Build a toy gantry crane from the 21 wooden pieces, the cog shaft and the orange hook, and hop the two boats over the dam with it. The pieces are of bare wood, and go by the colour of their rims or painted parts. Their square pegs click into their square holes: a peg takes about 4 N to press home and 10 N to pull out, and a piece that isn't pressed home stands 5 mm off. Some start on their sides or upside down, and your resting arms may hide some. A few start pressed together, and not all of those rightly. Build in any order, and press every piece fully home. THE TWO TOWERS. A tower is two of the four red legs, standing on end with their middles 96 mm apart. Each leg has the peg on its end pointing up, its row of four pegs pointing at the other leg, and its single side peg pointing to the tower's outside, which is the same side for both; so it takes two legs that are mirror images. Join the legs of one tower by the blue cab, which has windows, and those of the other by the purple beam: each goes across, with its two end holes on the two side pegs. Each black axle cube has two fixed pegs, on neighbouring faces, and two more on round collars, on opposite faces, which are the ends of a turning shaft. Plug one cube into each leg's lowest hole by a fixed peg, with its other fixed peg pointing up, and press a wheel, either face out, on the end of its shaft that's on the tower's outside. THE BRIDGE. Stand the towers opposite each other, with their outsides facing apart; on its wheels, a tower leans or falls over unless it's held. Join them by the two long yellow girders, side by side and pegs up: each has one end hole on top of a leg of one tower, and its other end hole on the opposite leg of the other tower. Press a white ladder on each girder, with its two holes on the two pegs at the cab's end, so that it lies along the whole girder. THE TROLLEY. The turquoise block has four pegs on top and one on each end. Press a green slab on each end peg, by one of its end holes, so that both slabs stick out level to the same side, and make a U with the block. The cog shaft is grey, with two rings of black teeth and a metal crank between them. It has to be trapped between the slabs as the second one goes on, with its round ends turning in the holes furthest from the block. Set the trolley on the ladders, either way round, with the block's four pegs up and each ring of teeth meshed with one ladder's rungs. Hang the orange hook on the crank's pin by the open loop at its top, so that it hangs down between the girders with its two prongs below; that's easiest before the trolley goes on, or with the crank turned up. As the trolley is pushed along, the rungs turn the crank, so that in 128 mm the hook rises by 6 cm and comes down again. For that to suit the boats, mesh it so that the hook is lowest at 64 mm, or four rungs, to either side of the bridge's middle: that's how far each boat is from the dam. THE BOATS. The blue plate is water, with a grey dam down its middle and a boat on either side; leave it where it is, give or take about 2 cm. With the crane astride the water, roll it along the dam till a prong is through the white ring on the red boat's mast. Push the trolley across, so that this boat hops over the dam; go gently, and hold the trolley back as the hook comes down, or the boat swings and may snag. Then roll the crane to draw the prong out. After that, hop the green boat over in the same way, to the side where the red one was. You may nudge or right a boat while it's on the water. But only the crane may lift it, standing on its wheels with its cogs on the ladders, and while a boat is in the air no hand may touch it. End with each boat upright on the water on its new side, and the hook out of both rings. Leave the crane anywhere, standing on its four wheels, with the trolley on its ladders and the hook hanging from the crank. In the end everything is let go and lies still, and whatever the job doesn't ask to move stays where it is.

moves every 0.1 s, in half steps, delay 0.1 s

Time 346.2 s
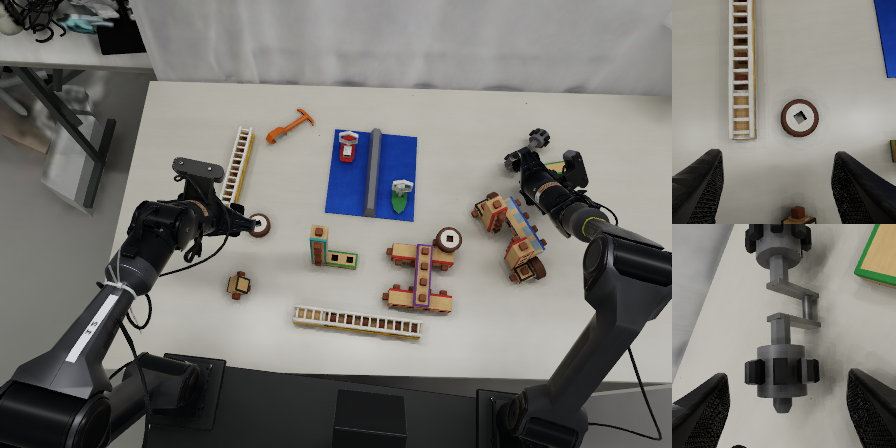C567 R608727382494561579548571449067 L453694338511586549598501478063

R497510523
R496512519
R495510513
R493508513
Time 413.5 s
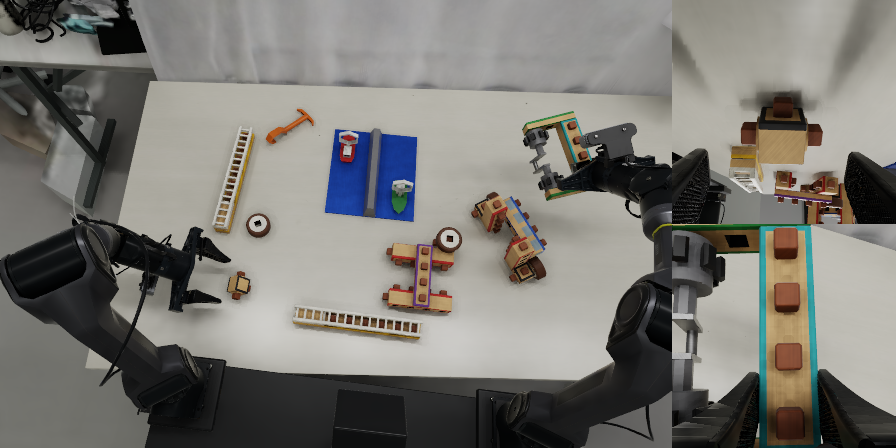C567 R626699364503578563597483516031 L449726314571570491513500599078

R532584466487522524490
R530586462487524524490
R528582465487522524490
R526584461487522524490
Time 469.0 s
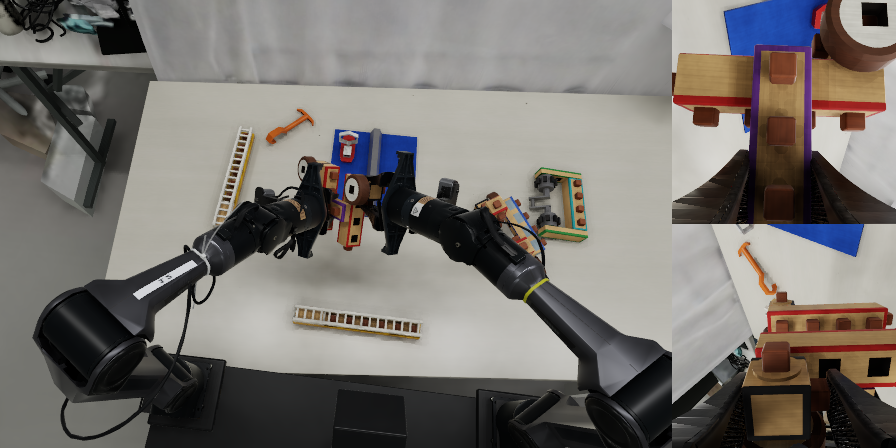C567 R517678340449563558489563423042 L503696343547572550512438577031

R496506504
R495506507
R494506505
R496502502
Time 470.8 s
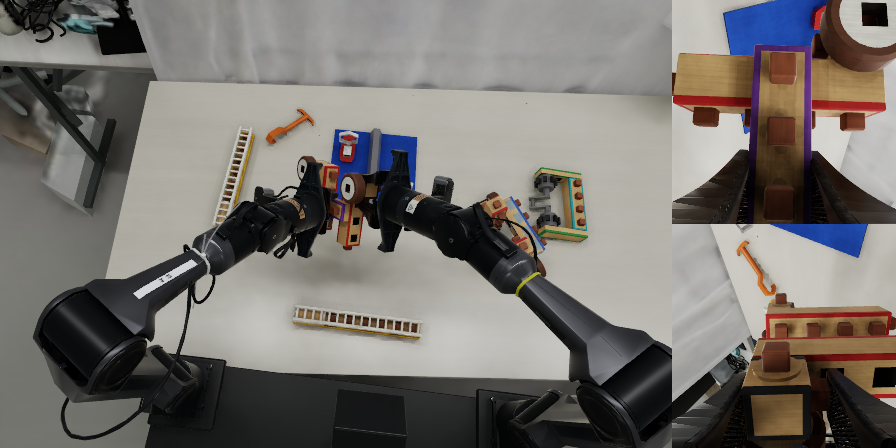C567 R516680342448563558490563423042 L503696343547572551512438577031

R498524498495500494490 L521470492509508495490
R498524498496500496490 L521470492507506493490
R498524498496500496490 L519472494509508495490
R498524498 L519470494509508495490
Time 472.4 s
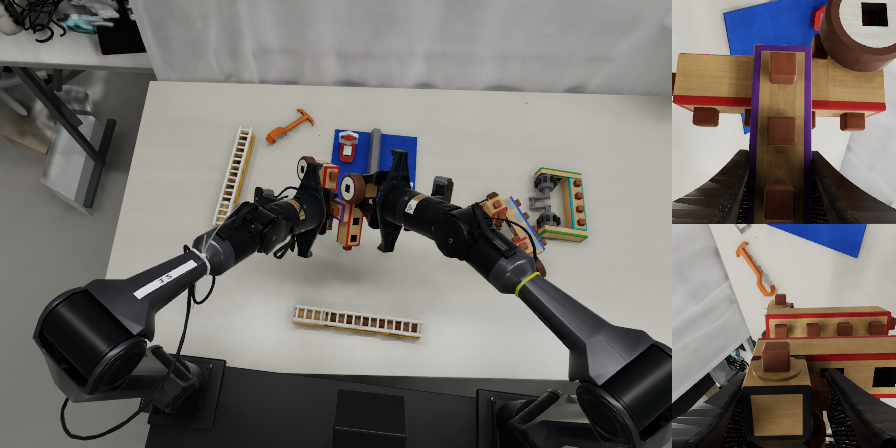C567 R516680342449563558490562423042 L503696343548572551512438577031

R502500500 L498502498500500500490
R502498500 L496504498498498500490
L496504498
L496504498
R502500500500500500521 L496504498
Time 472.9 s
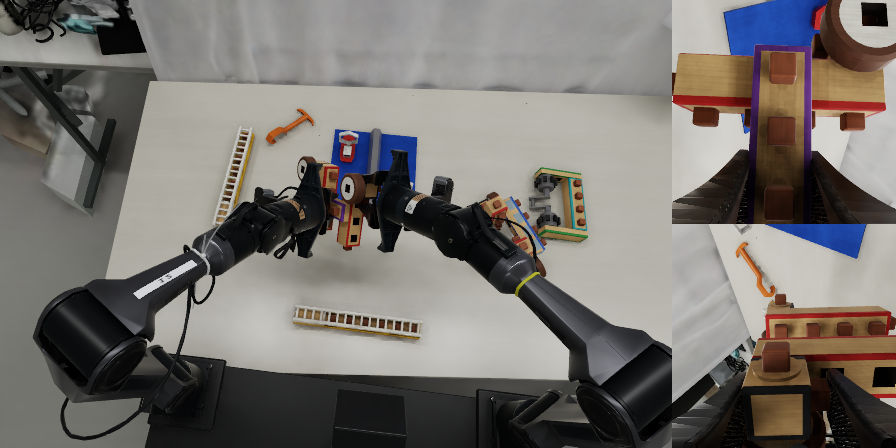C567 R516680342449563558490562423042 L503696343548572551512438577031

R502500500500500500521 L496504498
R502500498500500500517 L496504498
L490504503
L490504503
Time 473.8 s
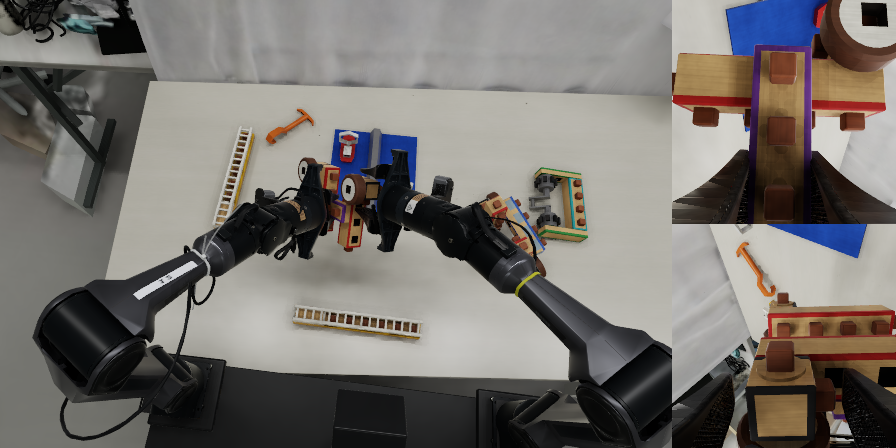C567 R516680342449563558490563423061 L503696342548572550511438578031

hold
hold
hold
hold
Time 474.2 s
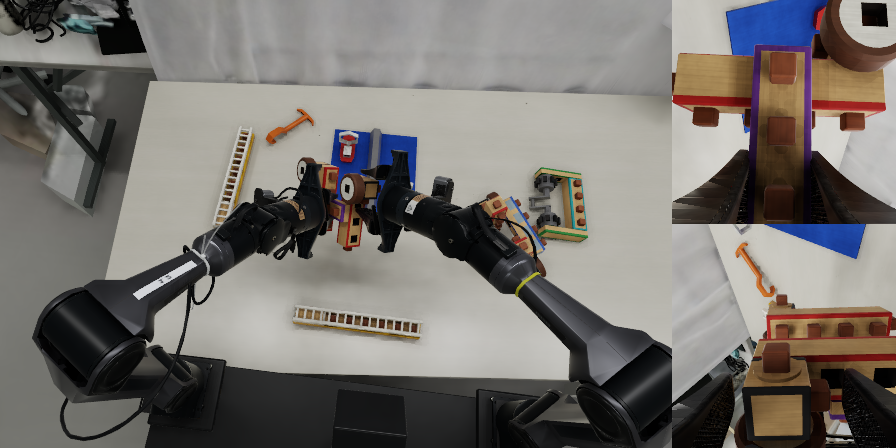C567 R516680342449563558490562423061 L503696342548572551511438578031

R511486489
R521474475
R530464466
R534466462
R555486468498496486500
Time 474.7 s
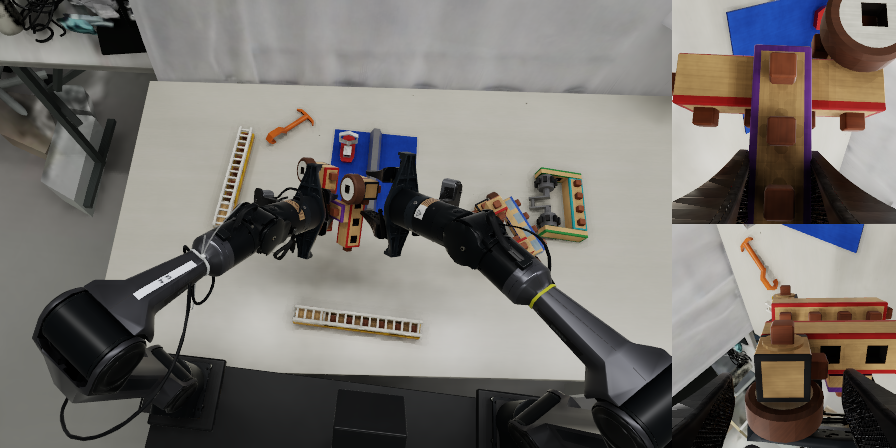C567 R519674337448562559490564424061 L503696342548572550512438578031

R571506472501488472500
R584518474501484460500
R586522474503480455500
R588520474503480455500
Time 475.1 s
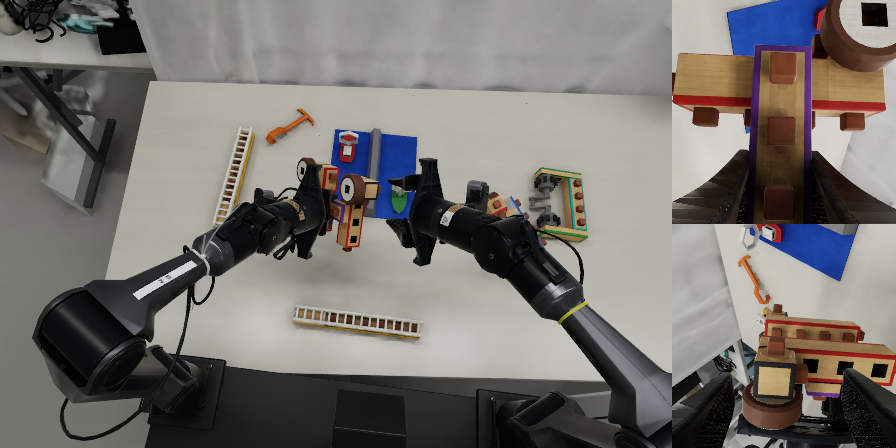C567 R530674332454569556506566425061 L503696342548572550512438578031

R588520474505478455500
R588520474505478455500 L523494491505512509490
R588520474503478455500 L546488483508522519490
R590520474503480455500 L564482477511530527490
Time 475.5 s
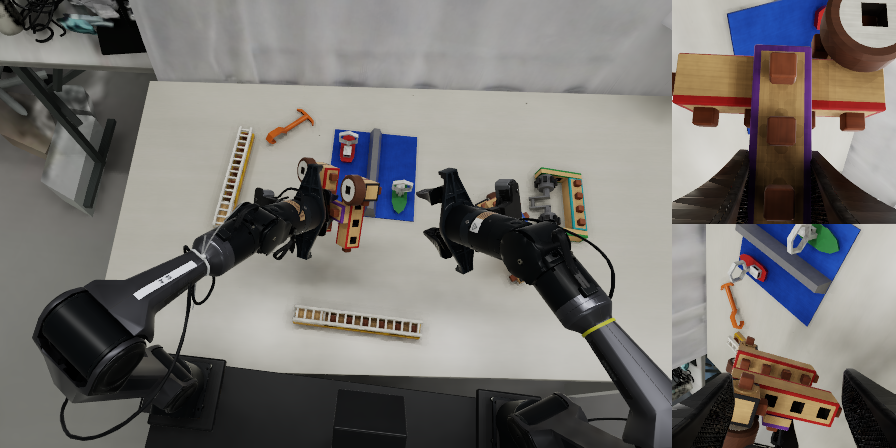C567 R544676328464576554530564430061 L504695341547573549518437576031

R590520474503480455500 L572482478511530529490
R590520474503480453500 L570488476512530531490
R590518474503478453500 L568490476512530533490
R592518473503478455500 L568490476514532533490
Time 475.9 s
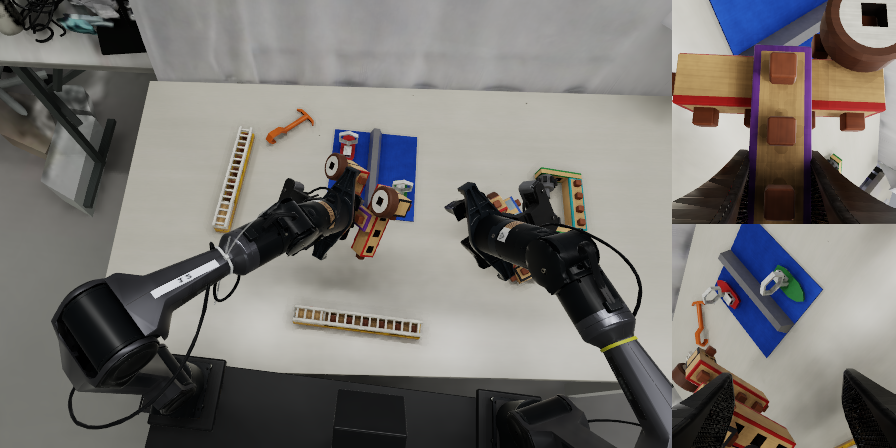C567 R558678324477581554553557437061 L516692337543577546541437566031

R591518471503480455500 L568488476514532533490
R589516472503480455500 L568488476514532533490
R590516474503480455500 L568490476514532533490
R592516473503480455500 L566500476514532535490
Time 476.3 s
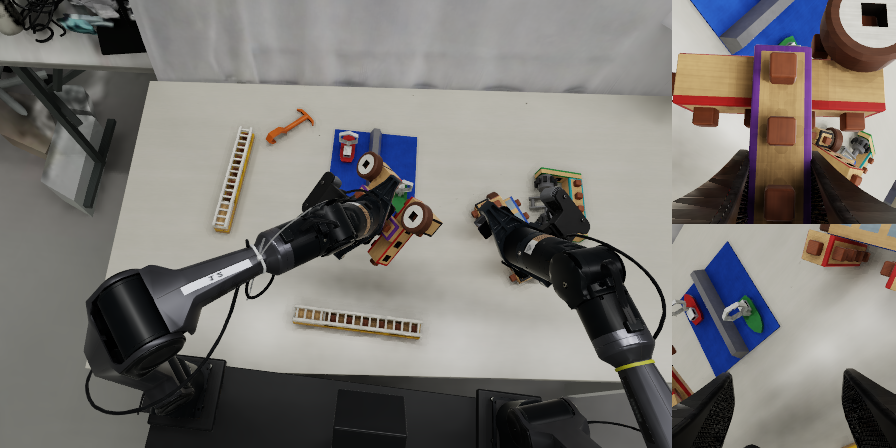C567 R572680320490583555572544446061 L527689334539581545562442553031

R590514474503480455500 L566512474514532535490
R588514474503480455500 L564534475514532535490
R586512476505480457500 L564550477514532533490
R561508485505484469500 L542542483511522525490
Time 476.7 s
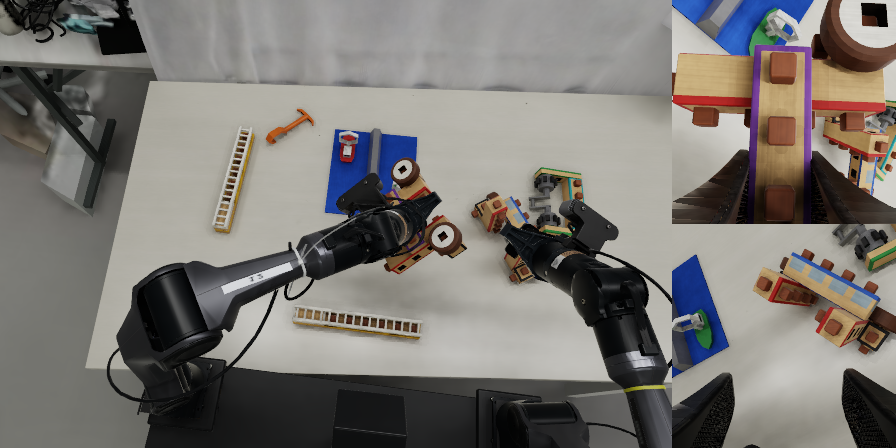C567 R586682315503583556586527456061 L538692330532584544579451536031

R559506487505484469500 L543546485511520523490
R565506487504484467500 L547550485513522525490
R555504490503488473500 L541540487510520521490
R557504487503488473500 L544546483511522523490
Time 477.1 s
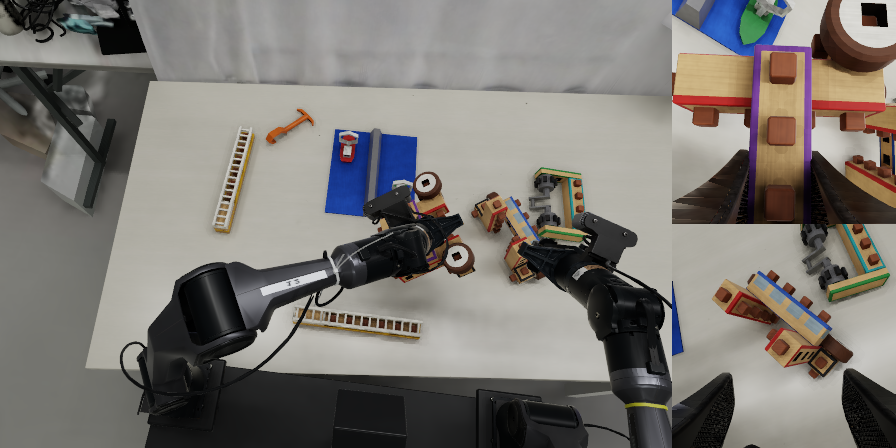C567 R595683313511580559592514464061 L544699328528585544587458525031

R563506485505486471500 L548552482513524525490
R551504488505488475500 L541540485512520521490
R528502495502492486500 L542546483513522523490
R510498501 L548550482513524527490
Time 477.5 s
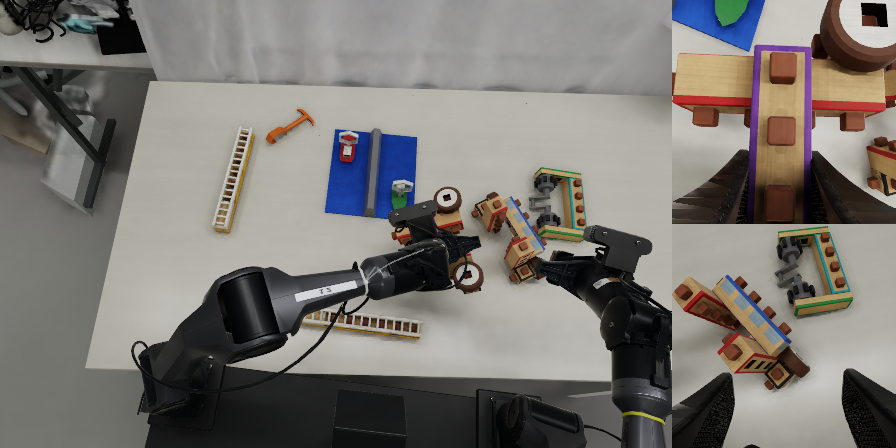C567 R603684311518577561596500472061 L551707325525586545594467512031

R504498502 L539540488511520523490
R504500502 L540548483511520523490
R504500502 L540550483513520525490
R504500502 L537546486513518523490
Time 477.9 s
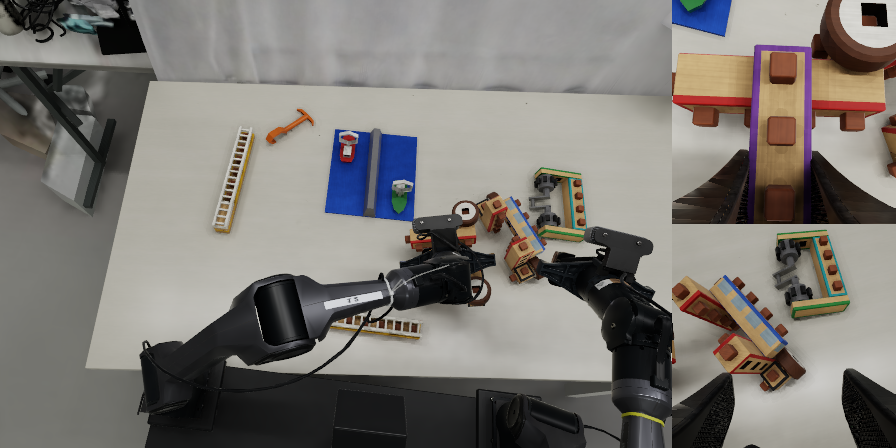C567 R604684311518577561596499472061 L559714323520586546597478499031

L524546485510516517490
L515542490508510513490
L509538495505506509490
L510532497505506507490
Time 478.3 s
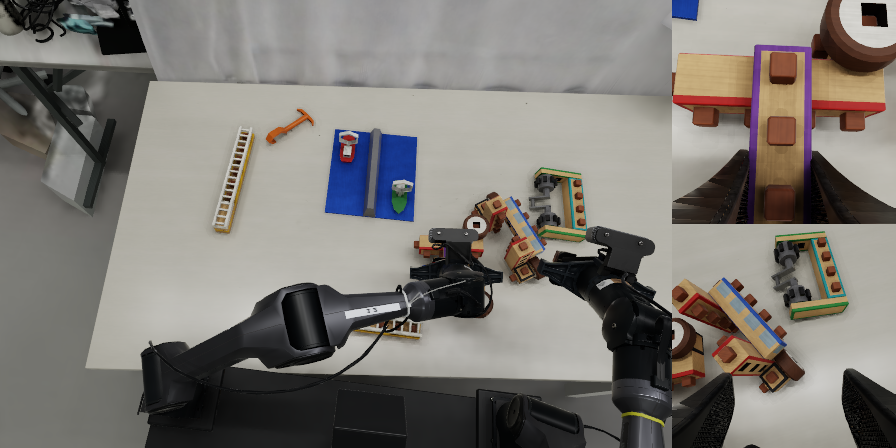C567 R604684311519576562596500472061 L563723321517587547599487490031

L508520497505504506490
L506514497504502504490
L506512497
L506512497
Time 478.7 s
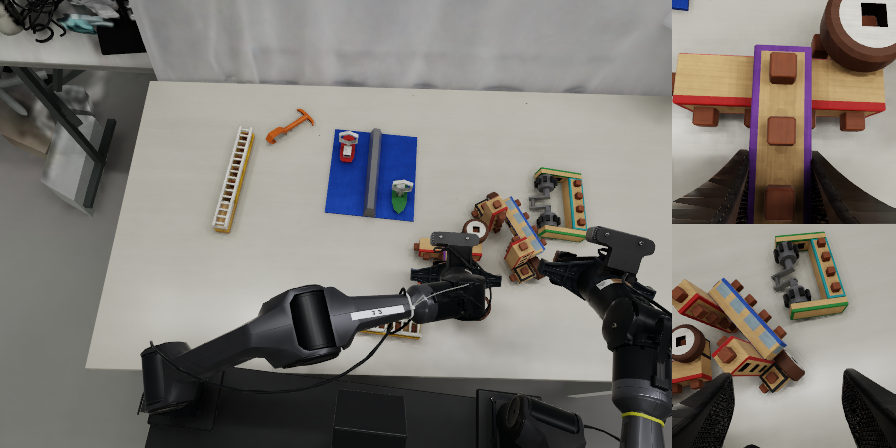C567 R604684311519576562596500472061 L563727321515587547599489488031

L506512497
L506512497
L506512497
L506512497
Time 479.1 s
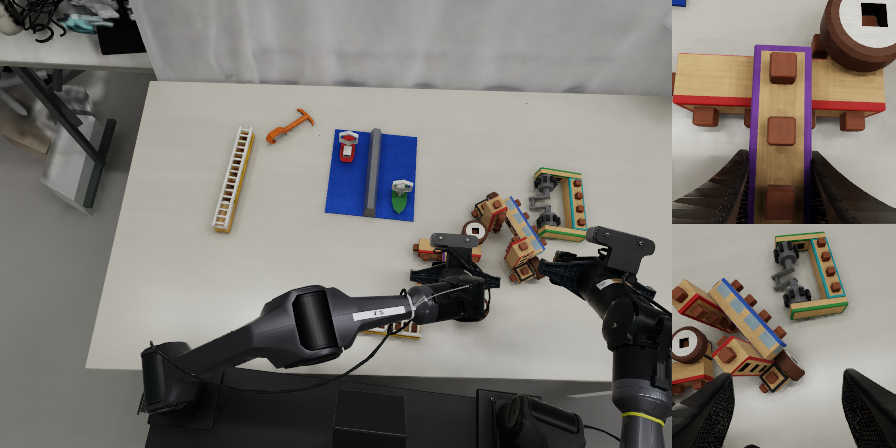C567 R604684311519576562596500471061 L564728321515587547599489488031

L504514496
L502512496
L502512496
L500512496502502502509
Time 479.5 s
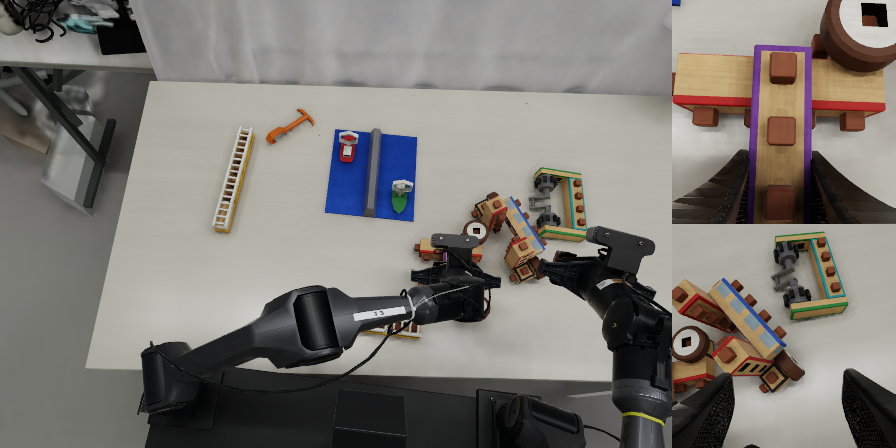C567 R604684311519576562596500471061 L564729321516586548599488488031

L499510494
L497510494502500502521
L497510494502500502520
L495510494502500504510
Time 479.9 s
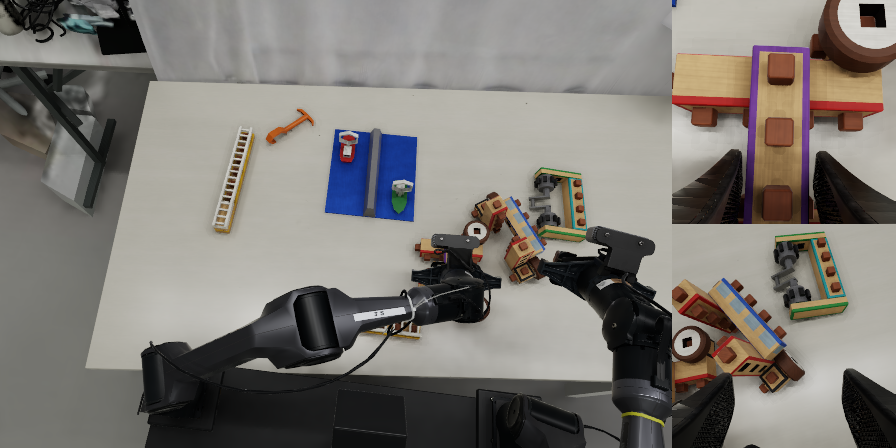C567 R604684311519576562596500471061 L565729321517586548598488487046

L496510496
L496508496
L494508499
L494508501
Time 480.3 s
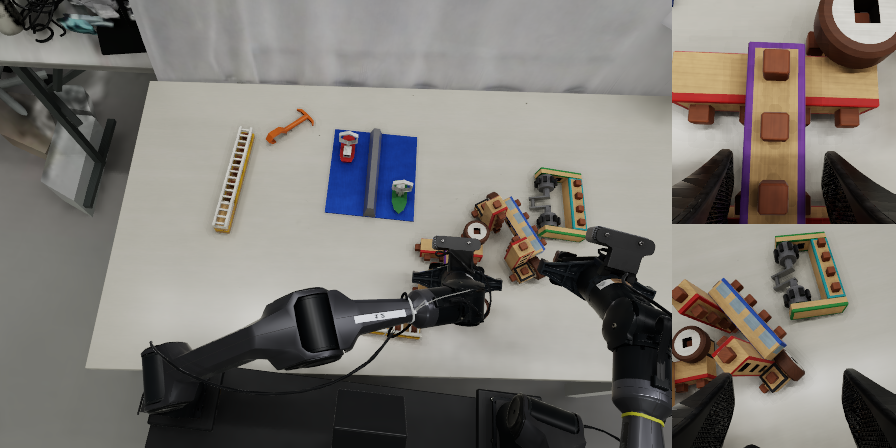C567 R604684311519576562596500471061 L565729320517585549598488486051

L496508500
L496506500
L496506500
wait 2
L495482489
L492462479
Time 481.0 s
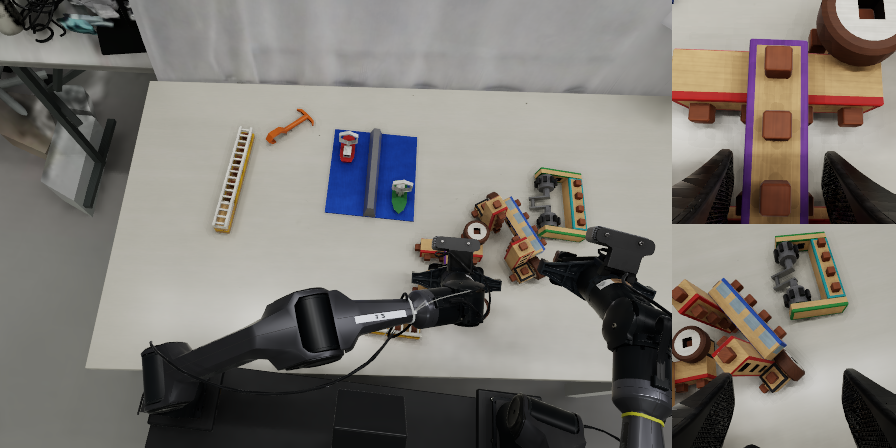C567 R604684311519576562596500471061 L564730320516586549598489487051

L487444475500510500500
L487428477502518496500
L487438493504532496512
L491452505506542495512
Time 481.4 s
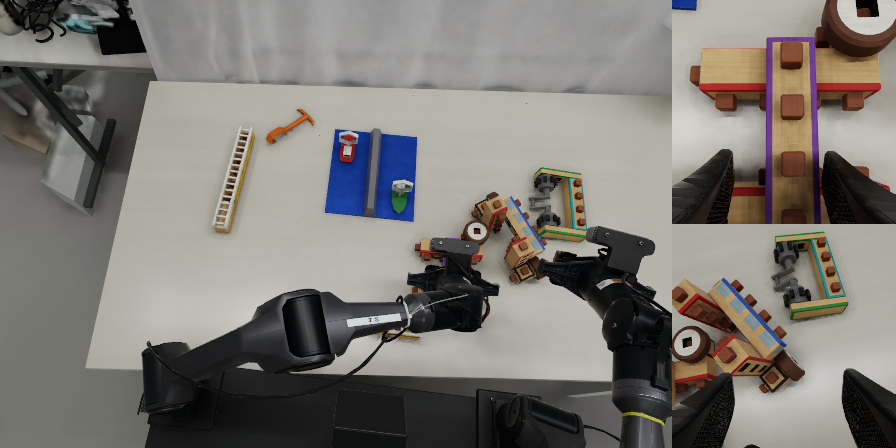C567 R604684311519576562596500471061 L560722317517586549598492480057

L496464515505548493506
L495466525505548493500
L493466527505548493500
L493464525505548493500
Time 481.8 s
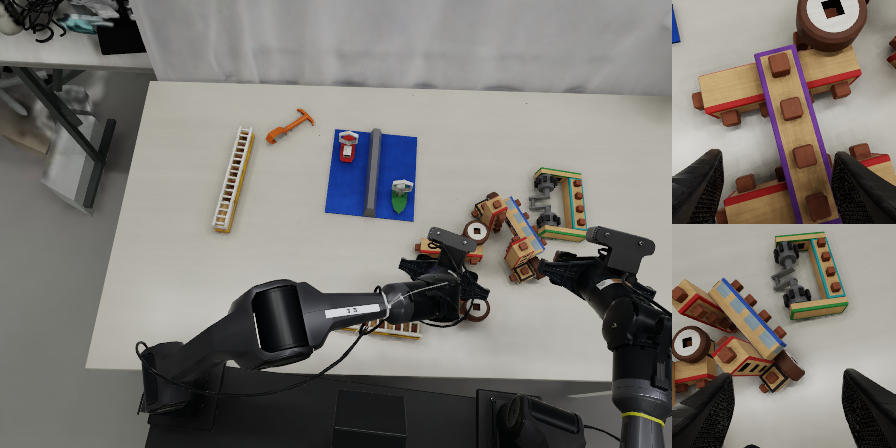C567 R604684311519576562596500471062 L558719319530585544588493454062

L494464521505548493500
L494464521505548491500
L495464523505548491500
L495466523507548491500
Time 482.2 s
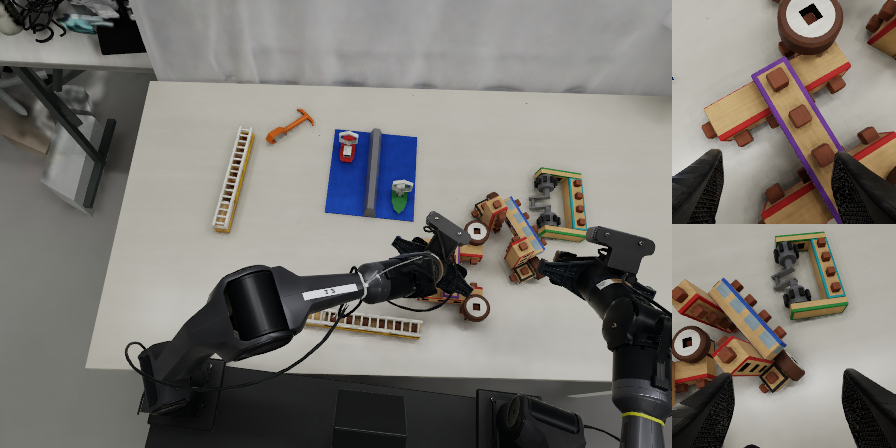C567 R604684311519576562596500471062 L555716322540584535572494431062

L493476525507548491500
L493484525507546491500
L493494527509546491500
L493498527509544491500
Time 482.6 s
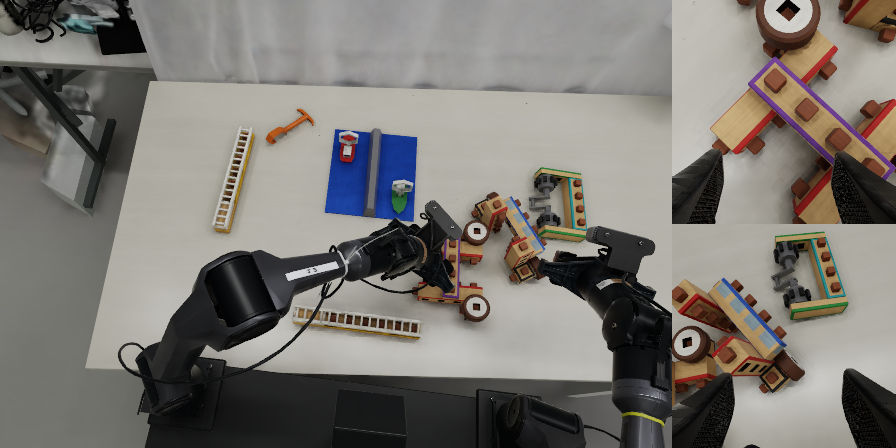C567 R604684311519576562596500471062 L552717325549584523550494414062

L491502529509544491500
L489506531509544493500
L488514532509544495500
L485522526506544497500
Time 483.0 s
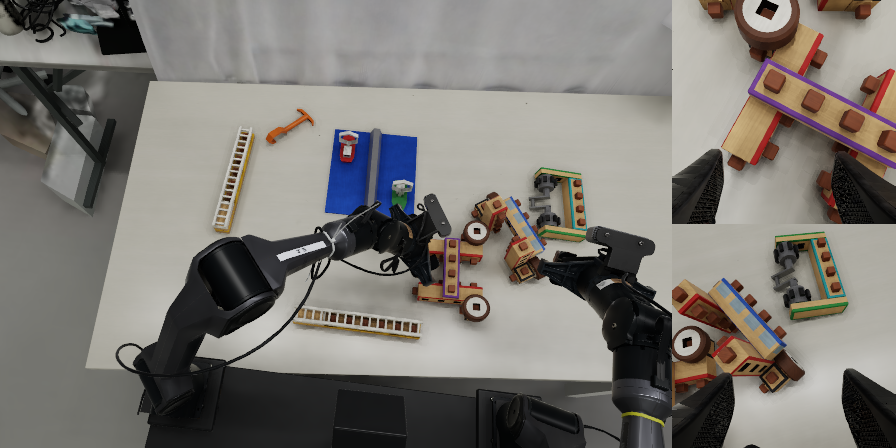C567 R604684311519576562596500471062 L551718328556582514528497404062

L487520524506544495500
L491514523506540495500
L496504521503530494500
L502502516503522494500
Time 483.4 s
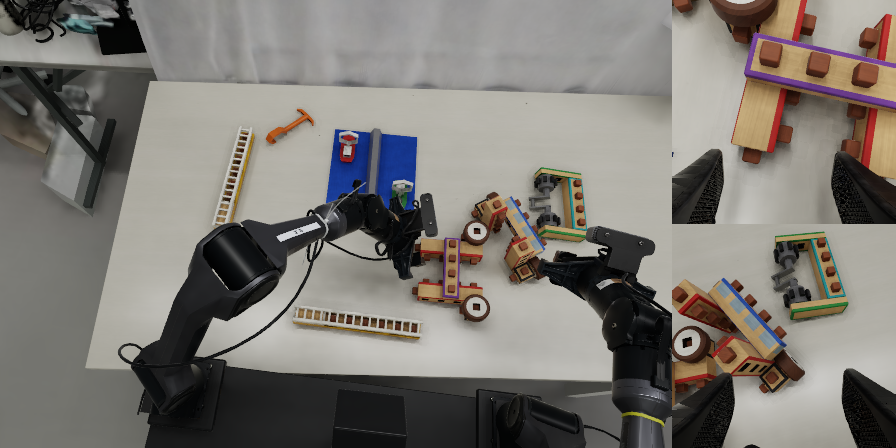C567 R604684311519576562596500471062 L547724331558582500501500400062

L506504513501514494500
L508506513502512496500
L508506513502512496500
L508506515502512496500
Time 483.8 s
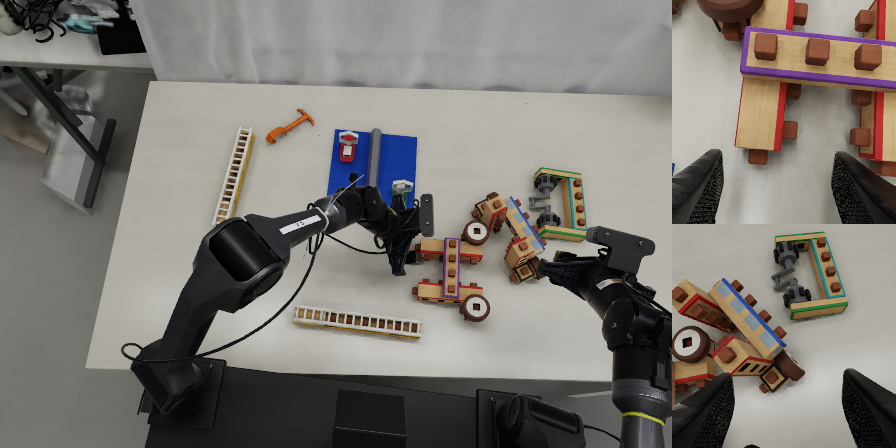C567 R604684311519576562596500471062 L548726332558581496492501400062

L506504515501510494500
L506498513499506494500
L505494511
L507490509
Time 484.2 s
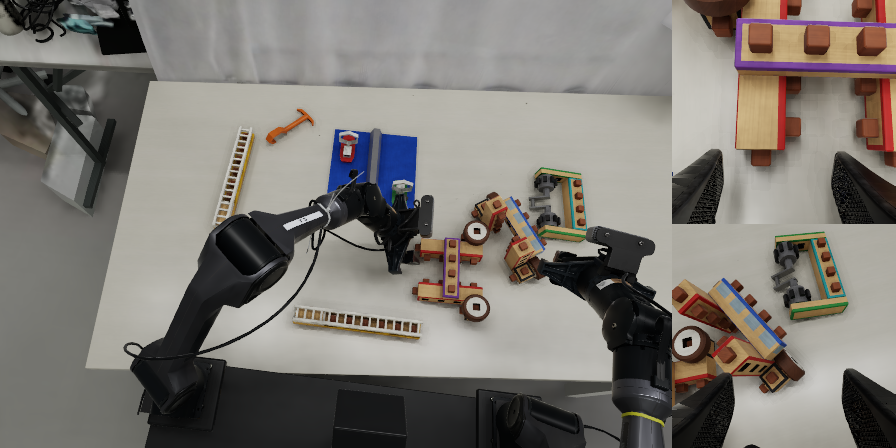C567 R604684311519576562596500471062 L548728332558581493485501401062

L507488509499496494500
L505488509499496494500
L505488509500496496500
L503490510
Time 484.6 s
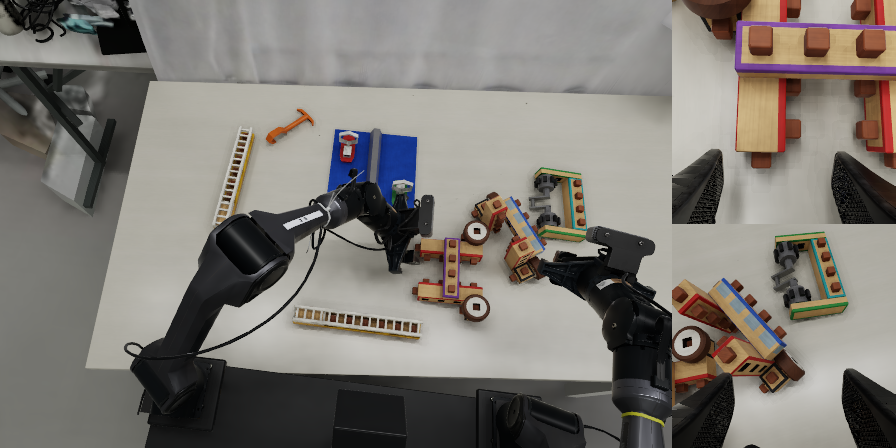C567 R604684311519576562596500471062 L548728333559581492486501401062

L503492508
L502496504
hold
hold
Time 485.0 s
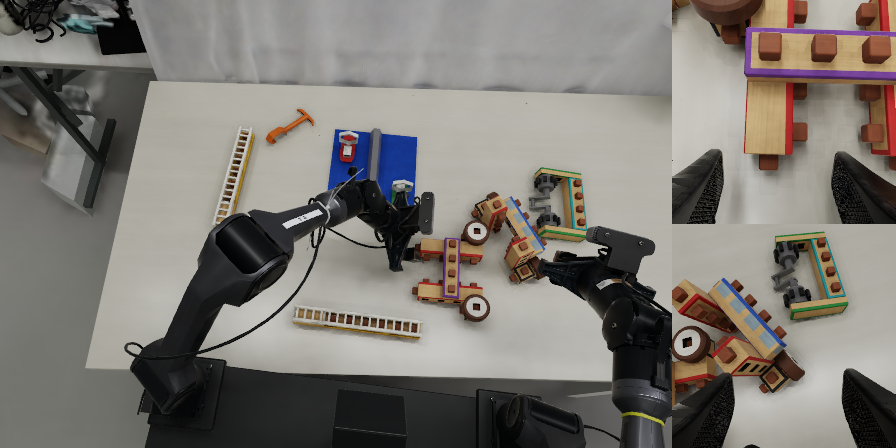C567 R604684311519576562596500471062 L548727334559580493486501401062

hold
L514514498
L522526498
L526534497498500498500
L521526492
L521522494
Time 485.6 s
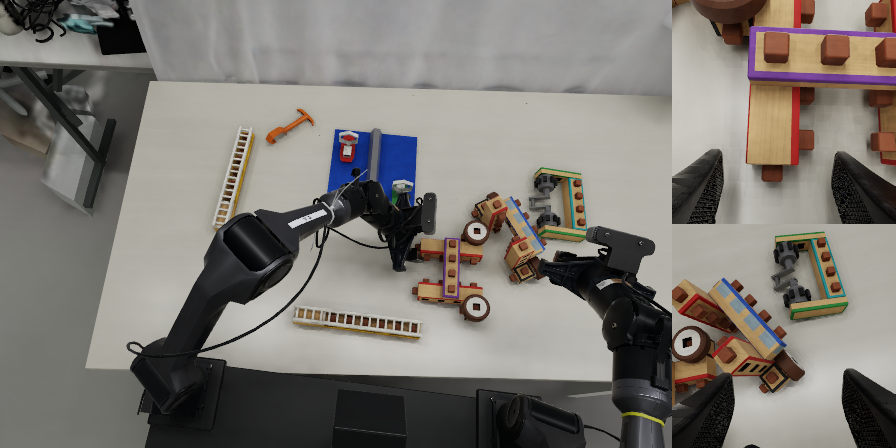C567 R604684311519576562596500471062 L551731334560580491487499401062

L520518496
L520518496
L518518496
L514514496
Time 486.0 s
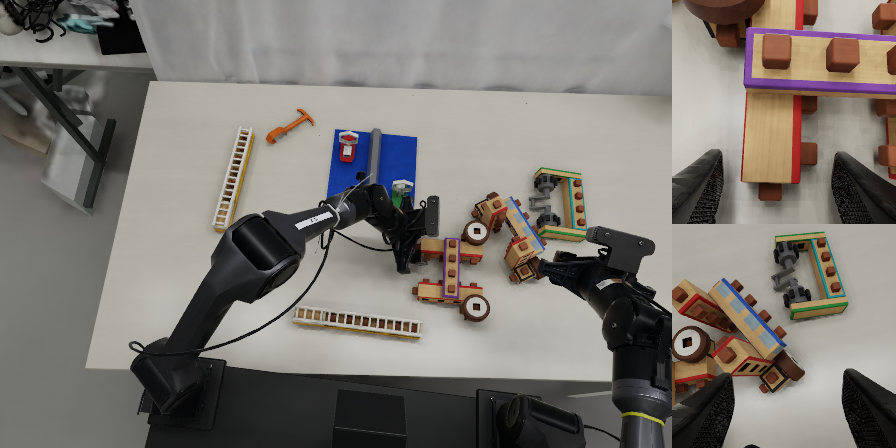C567 R604684311519576562596500471062 L553733334560580491487499401062

L514514496
L516514496
L514514496
L511512495
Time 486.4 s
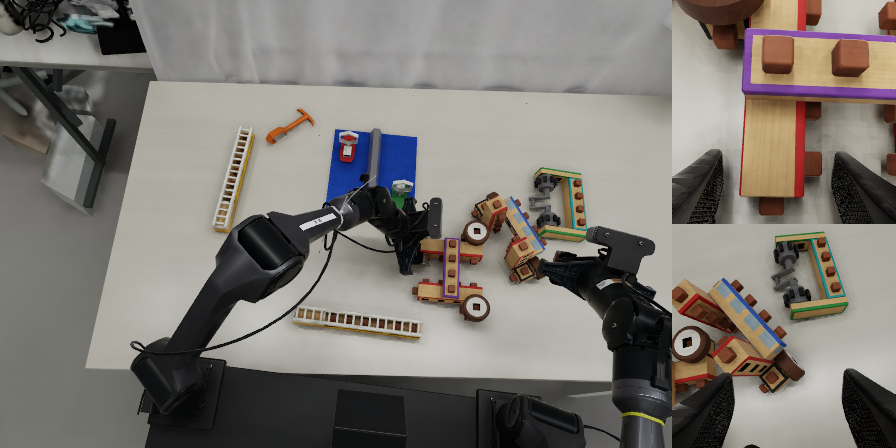C567 R604684311519576562596500471062 L555735334560580491487499401062

L509510495
L507506495
L508504497
L506504497502500500460
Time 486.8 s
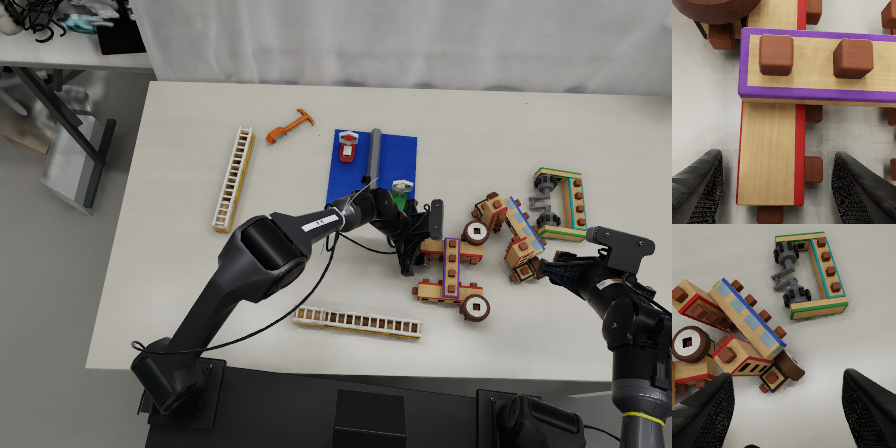C567 R604684311519576562596500471062 L555735333560580491487499401062

L506504497502500500460
L506504495502500500460
L504504498502500500460
L504504498502500500460
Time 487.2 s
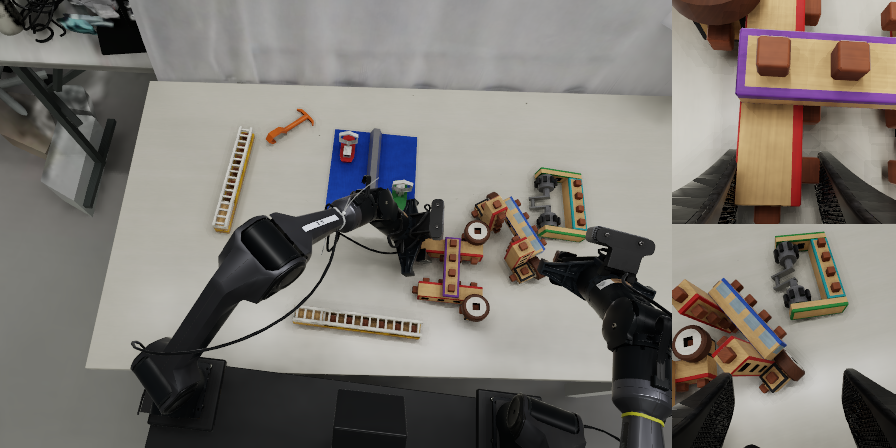C567 R604684311519576562596500471062 L555735333560579492487499401043

L502504498502500500460
L502504498
L500504498
L498504498
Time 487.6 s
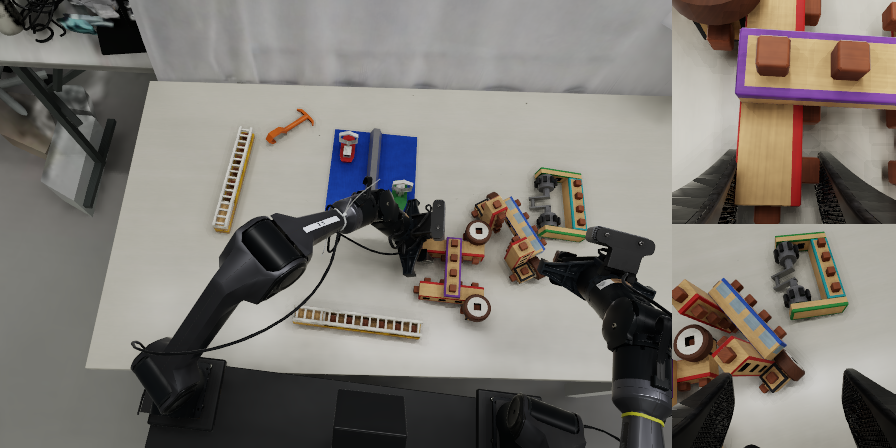C567 R604684311519576562596500471062 L556735333561579493487500401043

L498504498
L498504498
L498504498
L498504498
L498504498
L498504498
L498504498
L498502498
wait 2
L494478499498500500490
L492454499496498500490
L475428495485492496490
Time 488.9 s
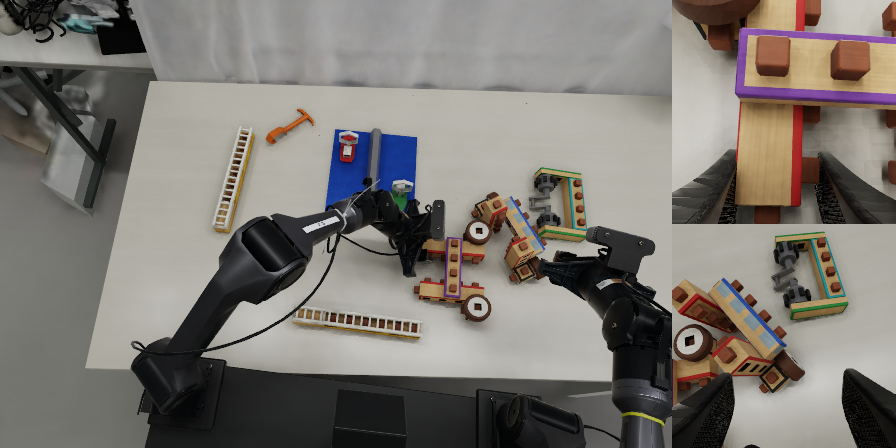C567 R604684311519576562596500471062 L555735333560580493489500401043

L462402498479486490490
L451378498470478483490
L450362506465470478490
L450356504463468472490
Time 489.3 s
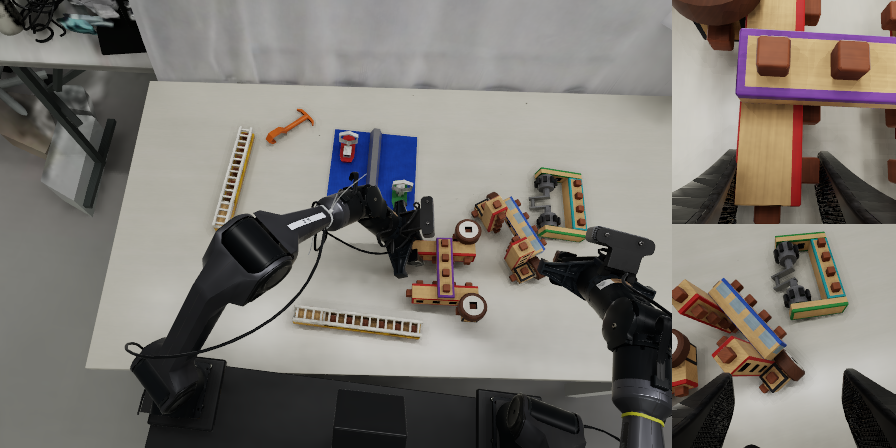C567 R604684311519576562596500471062 L547726330562578487497487401043

L449358498462468470490
L451360492464470468490
L450360490464472468490
L452360485466472466490
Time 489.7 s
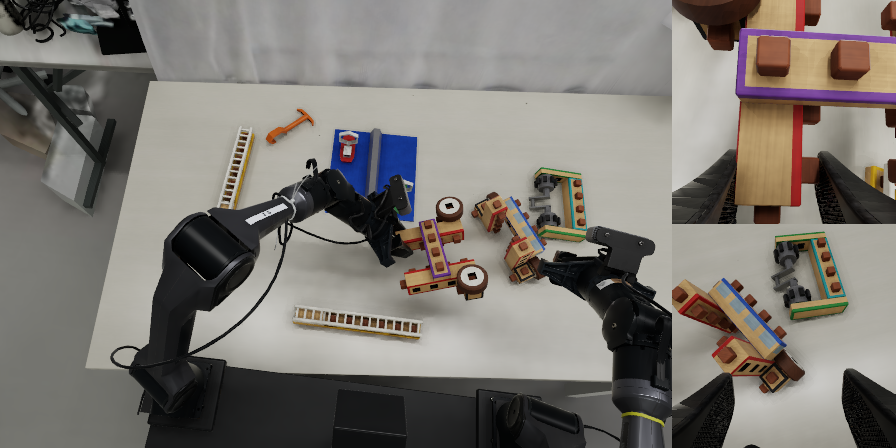C567 R604684311519576562596500471062 L538710329572568485512467406043

L450358484466474464490
L452360481467474461490
L449360480469474459490
L450372488469472461490
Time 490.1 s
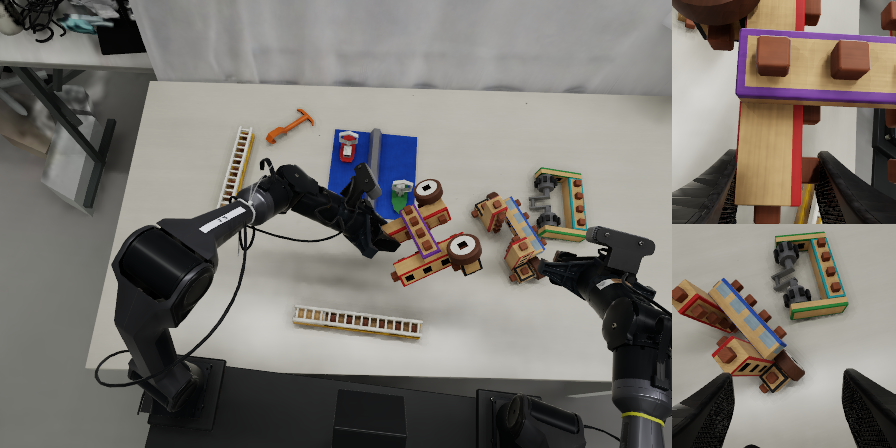C567 R604684311519576562596500471062 L530697326582556487520451415043

L451382496470472465490
L455408511469470473490
L456428523467470480490
L457442531466470484490
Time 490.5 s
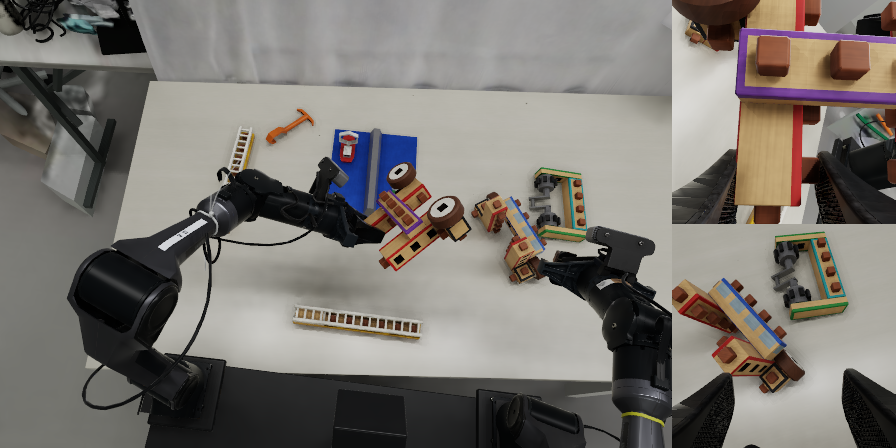C567 R604684311519576562596500471062 L520686326589544495530432433043

L458448535466470486490
L459448533466470488490
L459448531468470488490
L457450529468470486490
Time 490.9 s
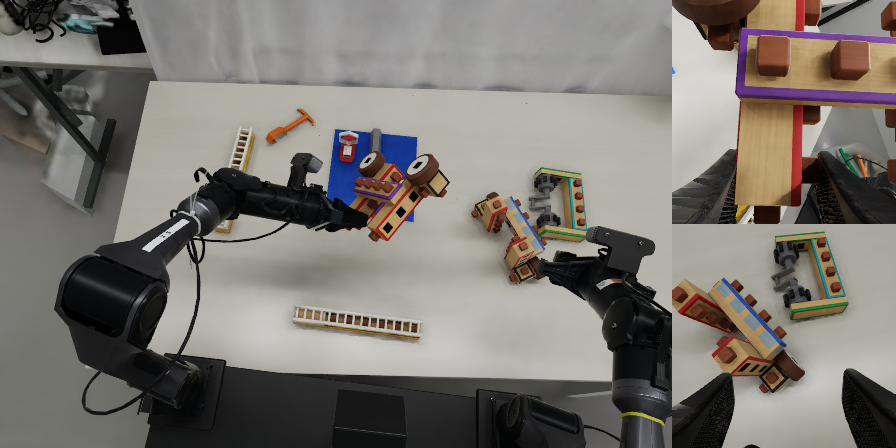C567 R604684311519576562596500471062 L513685332590544503541420456043

L455452529470470485490
L455454529470470485490
L457452529470470485490
L457452527470470483490
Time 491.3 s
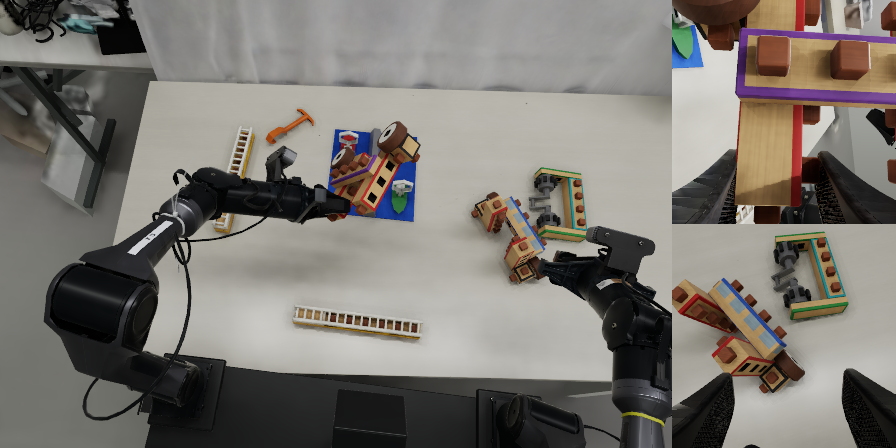C567 R604684311519576562596500471062 L506685337589544512546413483043

L455454525472470483490
L454456523472470483490
L454454523474470483490
L454454523474470483490
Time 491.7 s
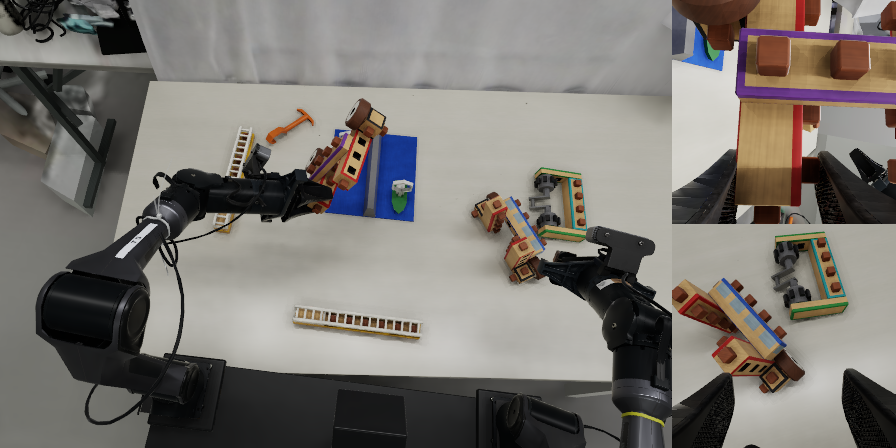C567 R604684311519576562596500471062 L498685341587544520543410510043

L454454521476470483490
L454456519476470483490
L454458519476470483490
L452460520476470481490
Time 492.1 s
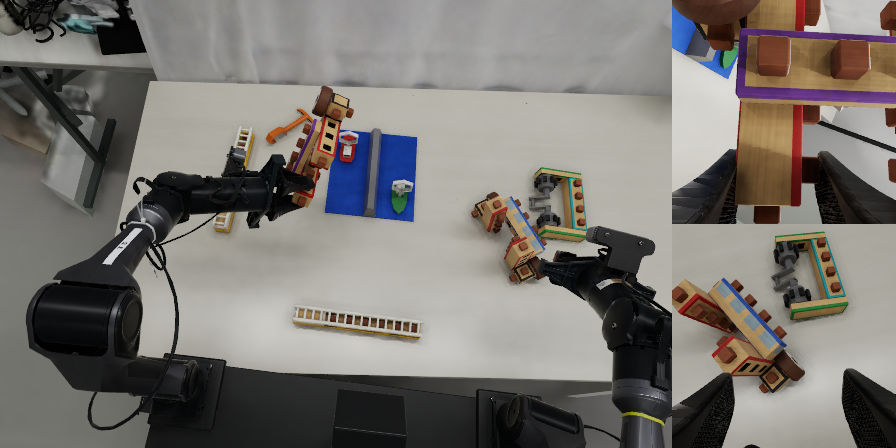C567 R604684311519576562596500471062 L490685344585544528533413536043

L452460518478470480490
L467460512488482485490
L473458509492484487490
L473458509492484487490
